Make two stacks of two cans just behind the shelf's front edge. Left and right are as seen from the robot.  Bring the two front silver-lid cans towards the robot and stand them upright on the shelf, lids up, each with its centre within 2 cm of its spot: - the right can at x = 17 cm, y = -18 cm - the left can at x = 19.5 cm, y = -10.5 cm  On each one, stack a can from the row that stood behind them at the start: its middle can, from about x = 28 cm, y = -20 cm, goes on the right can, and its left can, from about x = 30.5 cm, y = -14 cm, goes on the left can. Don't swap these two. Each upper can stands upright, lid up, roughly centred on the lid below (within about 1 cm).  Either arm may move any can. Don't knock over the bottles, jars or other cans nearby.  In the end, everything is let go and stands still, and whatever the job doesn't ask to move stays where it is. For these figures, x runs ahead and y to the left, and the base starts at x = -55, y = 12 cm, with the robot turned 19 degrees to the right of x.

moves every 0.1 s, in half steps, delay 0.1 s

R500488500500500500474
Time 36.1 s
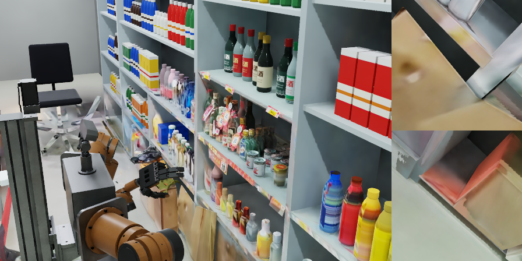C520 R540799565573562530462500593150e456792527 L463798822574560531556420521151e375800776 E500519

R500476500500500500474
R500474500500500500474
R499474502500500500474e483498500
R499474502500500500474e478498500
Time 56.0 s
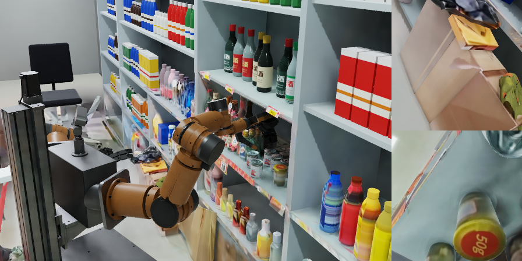C520 R574693724526596490406523474073e493642619 L380798880558560555545420540151e314800805 E470519

R486512534511530507500e480492565
R483518529513528507500e481496563
R480522524511526505500e482498559
R479526520509524504500e483500556
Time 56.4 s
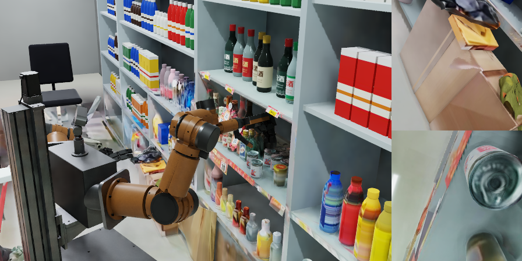C520 R570696730520598494402520499073e489640632 L380798880558560555545420540151e314800805 E470519

R478526515509520504500e487502546
R482522508505516503500e489504537
R486518505503510503500e492502527
R491510504502506500500e494502515
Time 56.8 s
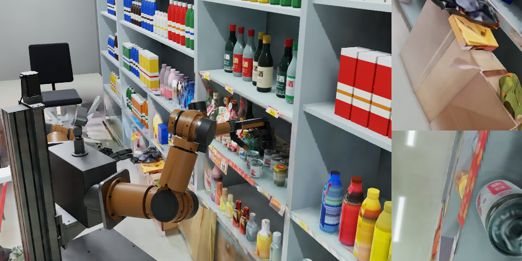C520 R567701732516599497402517512073e486641641 L380798880558560555545420540151e314800805 E470519

R496504501e499500506
hold
hold
hold
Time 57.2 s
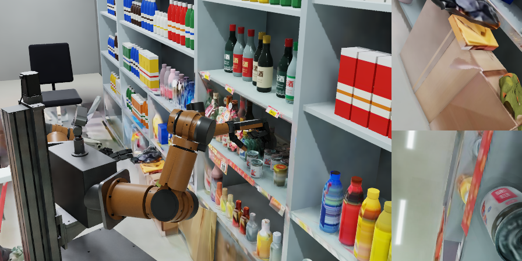C520 R566702732516599497402517514072e486641642 L380798880558560555545420540151e314800805 E470519

hold
R500508500
R498516501
R498514501
R498512500
R500514500
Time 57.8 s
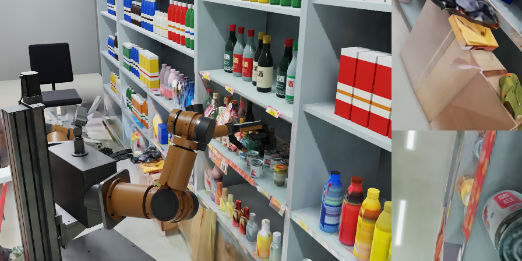C520 R566705732516599497402517514073e485641644 L380798880558560555545420540151e314800805 E470519

R500512500
R500510500
R500510500
R500510500
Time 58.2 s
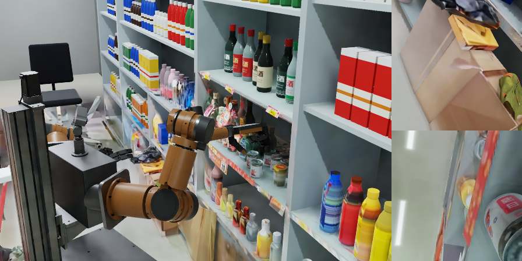C520 R566707732516599497402517514073e485641645 L380798880558560555545420540151e314800805 E470519

R500508500
R500504498
R500504498
R500506500
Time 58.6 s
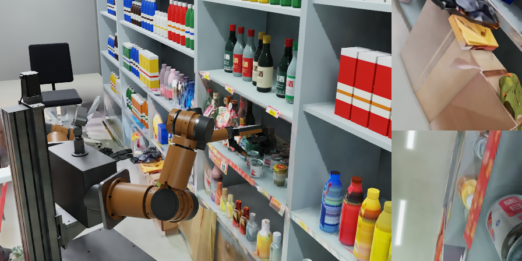C520 R566709732516599497402517514073e485642646 L380798880558560555545420540151e314800805 E470519

R500506500
R500506500
R500502500500500500461
R500500500500500500461
